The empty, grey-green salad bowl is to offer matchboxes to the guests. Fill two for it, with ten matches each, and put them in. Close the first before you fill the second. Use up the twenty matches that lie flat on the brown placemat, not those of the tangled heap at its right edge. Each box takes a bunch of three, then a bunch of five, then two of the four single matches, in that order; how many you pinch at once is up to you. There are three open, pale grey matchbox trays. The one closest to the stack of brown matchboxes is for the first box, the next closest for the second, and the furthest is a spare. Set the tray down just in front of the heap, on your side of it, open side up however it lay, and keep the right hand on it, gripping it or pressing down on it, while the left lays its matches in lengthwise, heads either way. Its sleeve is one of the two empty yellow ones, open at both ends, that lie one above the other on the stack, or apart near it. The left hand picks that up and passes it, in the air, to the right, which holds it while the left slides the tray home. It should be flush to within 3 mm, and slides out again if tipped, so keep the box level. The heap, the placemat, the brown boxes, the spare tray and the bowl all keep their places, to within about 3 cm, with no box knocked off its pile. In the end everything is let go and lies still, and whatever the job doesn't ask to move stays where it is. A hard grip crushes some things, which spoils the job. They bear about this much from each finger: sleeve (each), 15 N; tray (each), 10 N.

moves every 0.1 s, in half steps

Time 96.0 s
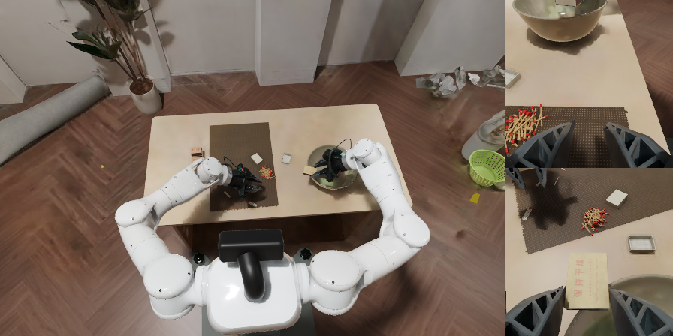C561 R560782405439577517528501596036e609717317 L506791394578562507509500400026e408727331

R559502519500526500500
R560502517500526500500
R565502522500530502500
R560502517500526502500
R558508516500526502500
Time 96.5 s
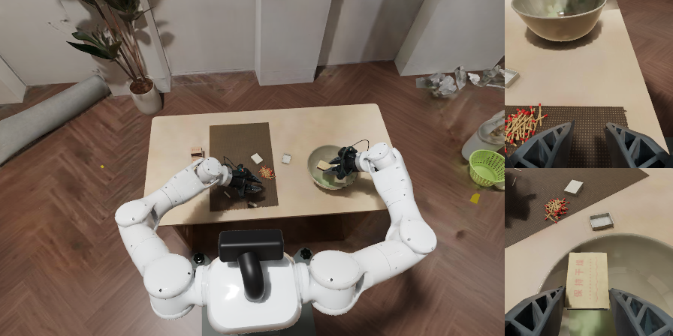C561 R575782411444576532551502586036e611716313 L506792393578562506508500400026e408727330

R563512521500530502500
R558514516500526500500
R550528517502522498500
R547544520505522497500
R541548517505518497500
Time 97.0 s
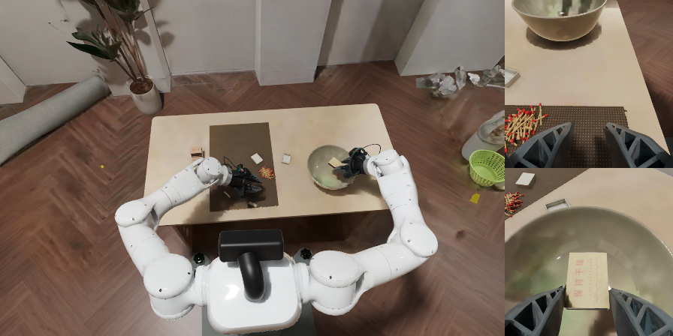C561 R590788417454575547570498571036e612717310 L506792394578562507508500400026e408727330

R519556514508508493500
R507562516510502490500
R498564510508500489500
R498542502503500495500
R496534501503500496500
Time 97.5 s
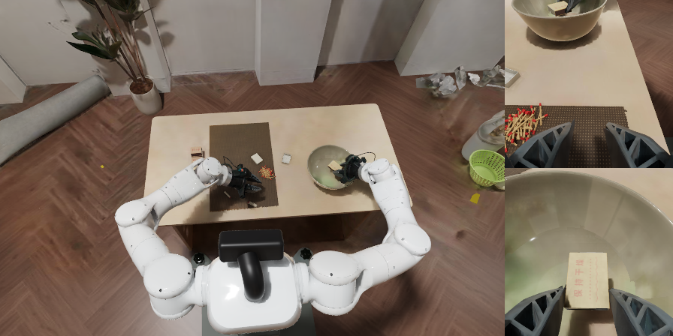C561 R592800421460575554571488569036e610722311 L506792394578562507508500400026e408727330

R501532504
R498534502503498496500
R500528502
R498522502502500498500
R500520500
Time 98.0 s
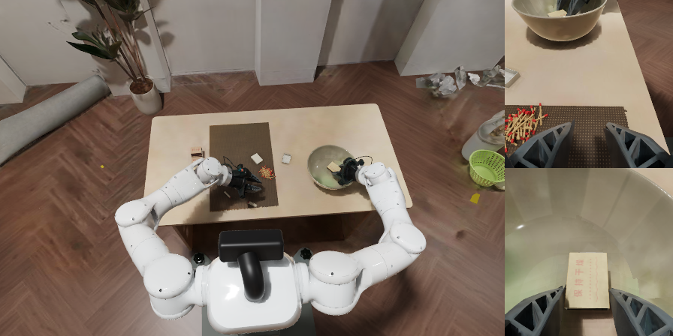C561 R592806422462574556571485569036e609725313 L506792394578562507508500400026e408727330

R498520498
R500518498
R498520498
R498518498
R498510498
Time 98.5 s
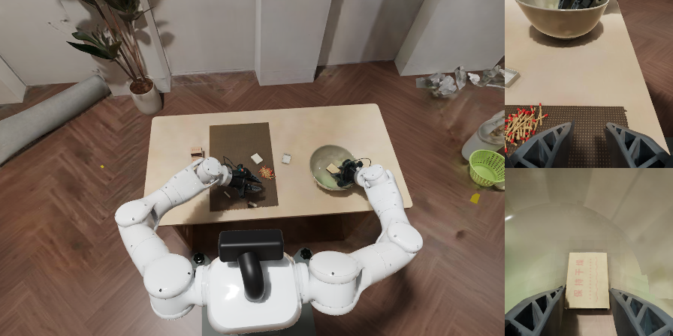C561 R592809422462574556571485569037e607726313 L506792394578562507508500400026e408727330

R500506498
R500504498
R501504496
R501504496
R500504498
R500504498
R500504498
R500502498
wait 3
R500502498498500500514
hold
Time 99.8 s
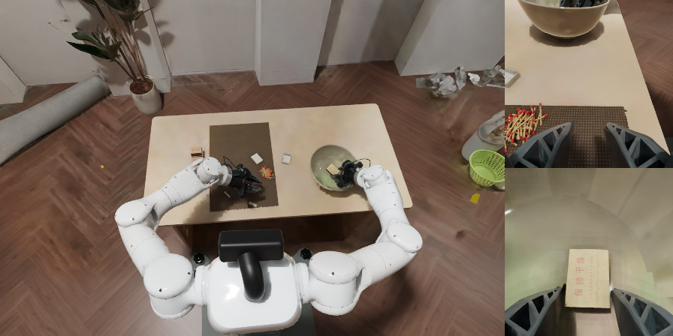C561 R592810421462574555571485569045e607726313 L506792394578562507508500400026e408727330

R499496504502500500496
R500496502502500500495
R500496502502500500495
hold
hold
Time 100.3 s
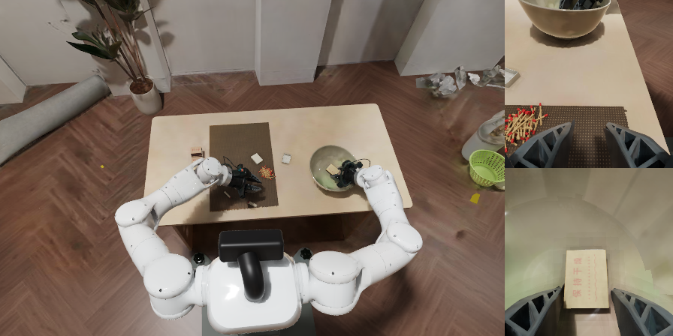C561 R591810421462574555571485569041e608726313 L506792394578562507508500400026e408727330

hold
R506470491
R508442479498500502500
R516414471490500508500
R518400465482500517500
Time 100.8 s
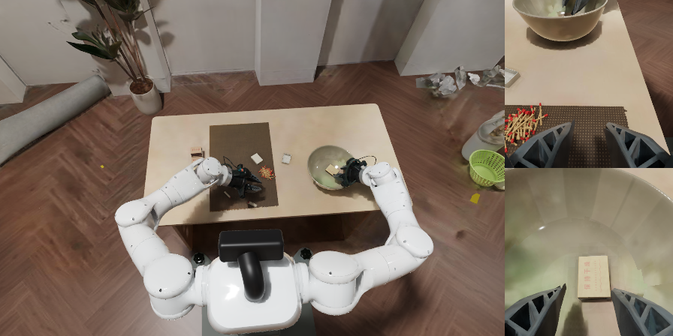C561 R592799416458575550571493570041e612721309 L506792394578562507508500400026e408727330

R489398483487502516500
R455408501490504510500
R427440509495500505505
R427466517500500500505
R425482517498502498500
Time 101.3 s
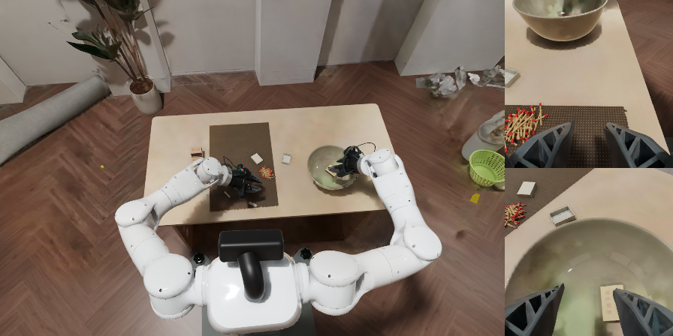C561 R583784416456577546574502568044e614716308 L506792394578562507508500400026e408727330

R447488511
R446490513
R442496514500502498500
R419494518
R447494511e487522516
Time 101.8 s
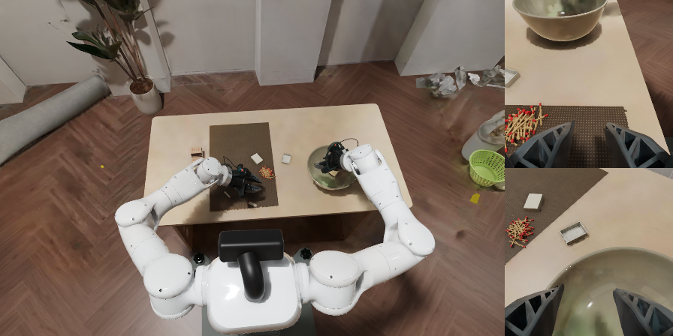C561 R568783419458578546575501566045e611718312 L506792394578562507508500400026e408727330

R447494511500500500500e484522517
R438502512496504499500
R416502513
R447496511
R447494511500500500500
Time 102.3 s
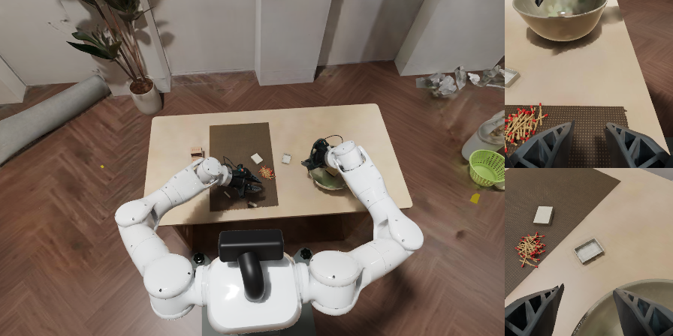C561 R555783422459579546576501565045e606724317 L506792394578562507508500400026e408727330

R439496516
R415494517500500500500
R445496511
R443496510
R439500516498502498500e473502533
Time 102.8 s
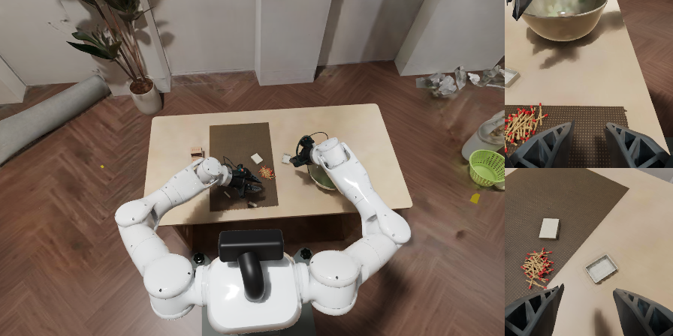C561 R543783425461580546577500564045e601727323 L506792394578562507508500400026e408727330

R419500516e463504541
R449496512
R452506513500502500500
R446522513
R422528510498500500500e456508534
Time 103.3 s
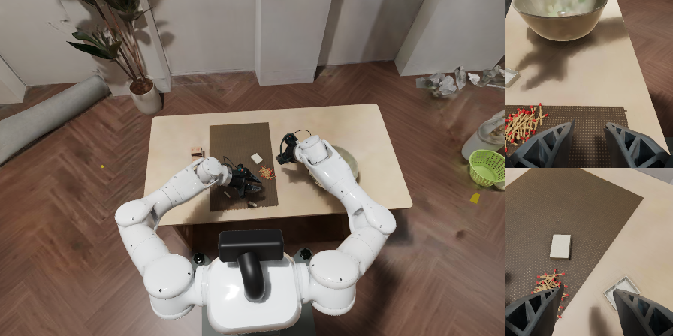C561 R527786429463581547579500562045e592730331 L506792394578562507508500400026e408727330

R430538510e458504534
R440542514500500498500
R448544514
R460532504
R473528502498502500500
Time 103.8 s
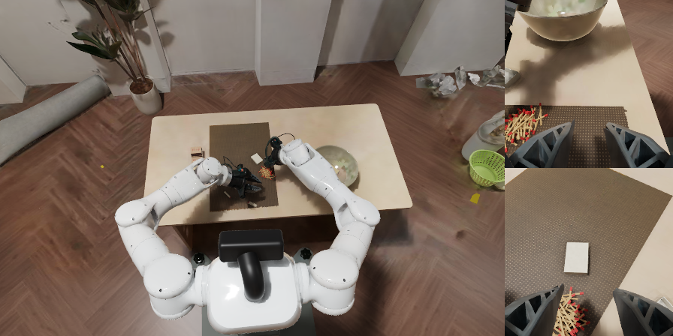C561 R515794431464581546579500561045e583733336 L506792394578562507508500400026e408727330

R476528507e480492516
R473528504e482488519
R482518507
R484510507
R485512503
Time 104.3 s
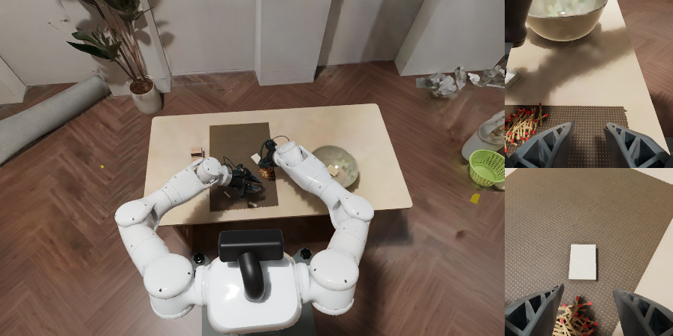C561 R510800433465581546580500560045e579732339 L506792394578562507508500400026e408727330

R489512502
R489512502498500498500
R489514502e489488512
R487512501e491486512
R495502505
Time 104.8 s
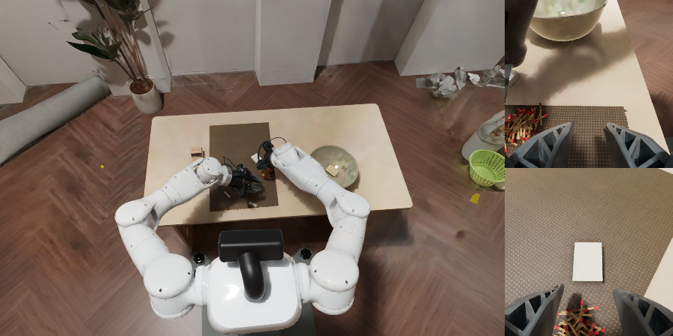C561 R508804433465582545580500560045e576732340 L506792394578562507508500400026e408727330

R497496505
R498498502
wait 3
R487520514
R479536524
R477540524
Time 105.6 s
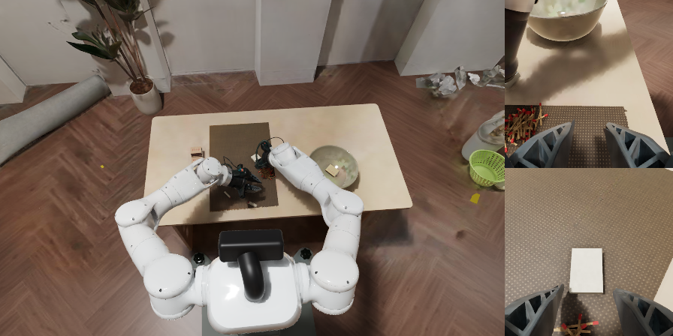C561 R506808436465582546580500560045e571732342 L506792394578562507508500400026e408727330

R482528517
R487520512
R494512507
R497506505
R499502504500498500495
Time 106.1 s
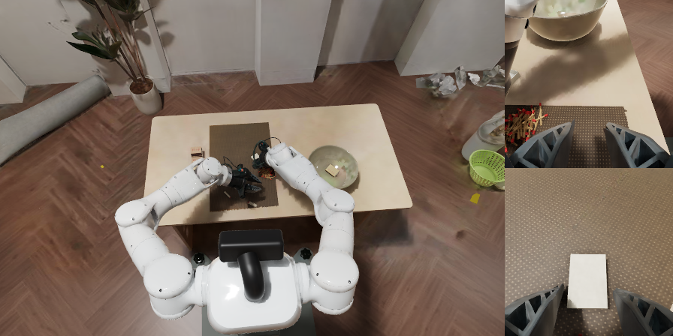C561 R503812438465582546580500560044e566732344 L506792394578562507508500400026e408727330

R500500502500498500495
R502500500500500500495
R500500500502500500495
R500500500500500500495
R502502498500500500495
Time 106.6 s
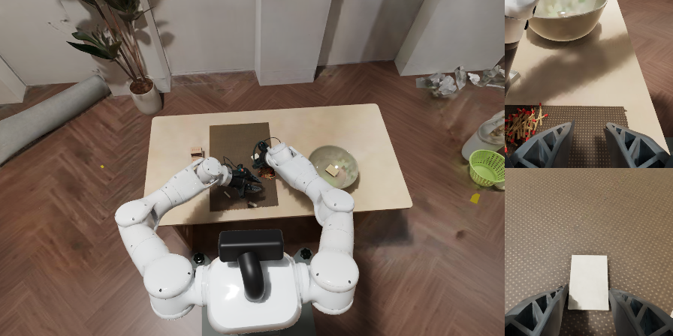C561 R503812438465582546579500561036e565732344 L506792394578562507508500400026e408727330

R502502500500500500495
R500500500500500500495
hold
hold
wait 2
R500476500500500500495
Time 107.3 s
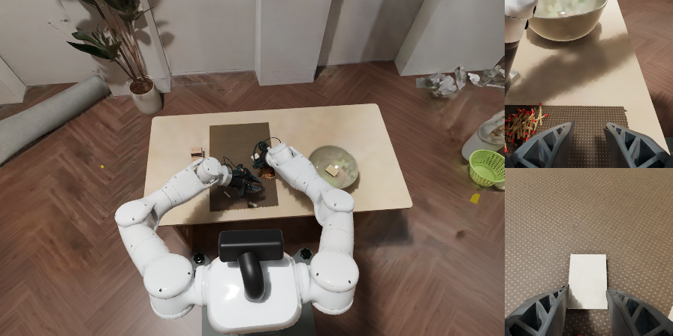C561 R503812438465582546579500561032e566732344 L506792394578562507508500400026e408727330

R500452500500500500495
R499458504502500500495
R501482504502500500508
hold
hold
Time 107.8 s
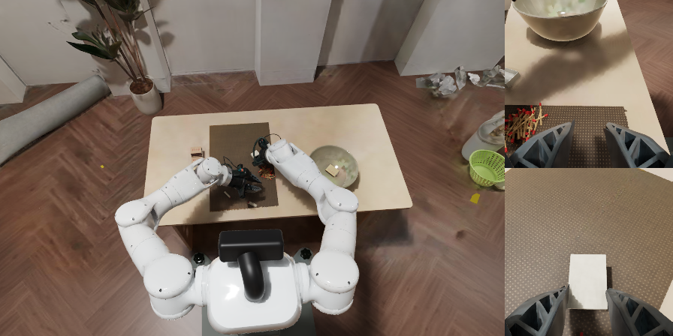C561 R503806439465582546579500561032e568731344 L506792394578562507508500400026e408727330

hold
hold
R500472492506496499500 L497496495492496498521
R499442484515492499500 L495492493486494497521
R500426482518490502500 L493488492485492495512
R505454487512492501500 L497492495491496496500
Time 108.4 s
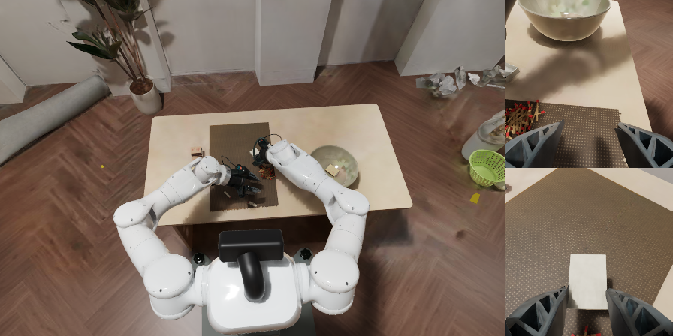C561 R503796436462577551576494565032e576729341 L505790393579561505513492401045e407727330

R504454489512494501500 L495492495489496496500
R503440486516492499500 L495490493485494495500
R502426482518490502500 L493490494484492497500
R504450491512494501500 L495494497490494498500
R502450488516492499500 L497490495489494496500
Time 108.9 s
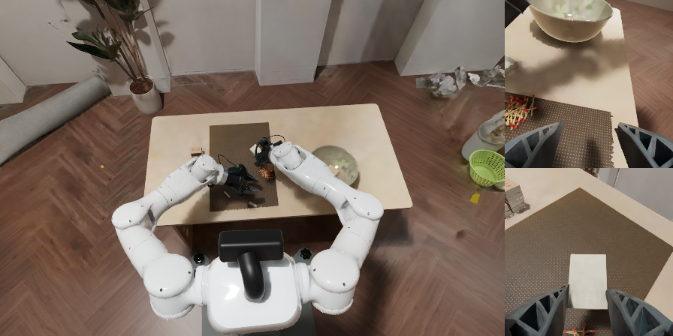C561 R503783432458571557571487569032e586727337 L503788391581559502517480404045e406727329

R500438480524488501500 L496488491483492494500
R503440478522488501500 L494488491483492494500
R506452473527486499500e547480471 L494486491481492494500
R501452467533482501500 L492482488477490493500
R504466460533480499500 L490480490475488493500
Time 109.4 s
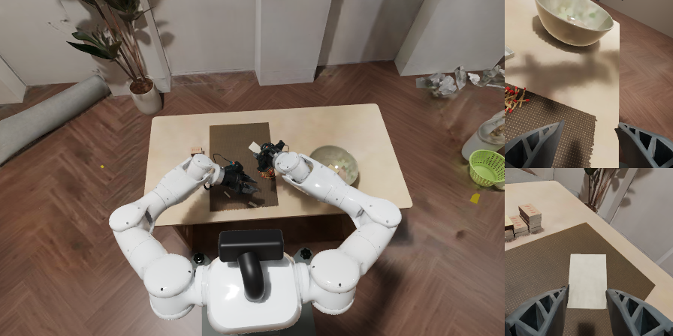C561 R502768425449554567562469572032e596723330 L502784389584555499524461411045e404727327

R504474462535480499500 L488482489475488493500
R505490458533482499500 L490482488475488493500
R505494458531482500500 L490482488475488493500
R505498458531482500500 L490482490475488493500
R505500458533482499500 L490484490475488493500
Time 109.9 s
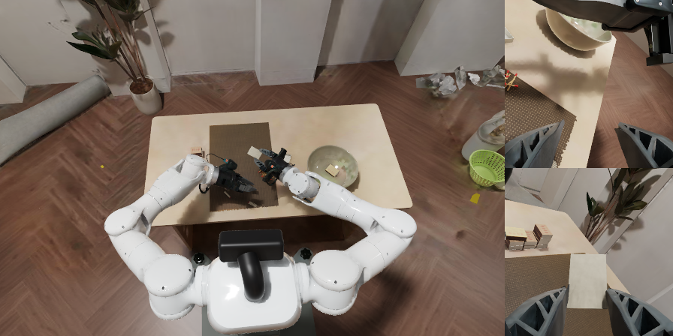C561 R502763416437532571549446568032e605722321 L499780386587548496530440426045e402727324

R503504458533480499500 L490484490475488493500e491512484
R503506458531480500500 L490484490475488493500
R504508460531482500500 L492482490475486493500
R506510462533484501500 L490482488475488493500
R504510462533482501500 L490482488475488493500
